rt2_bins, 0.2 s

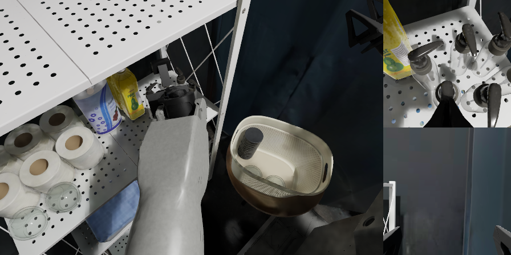R 457 -236 340, 92 2 38, 0 -100 4, 89. L 677 203 146, 69 -26 -68, -35 -94 0, 5. Camera 340 400 610, 40 -35 -85, -66 -76 1

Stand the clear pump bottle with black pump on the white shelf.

0 128 128 128 128 128 128 2 128 128 128 128 128 128 255
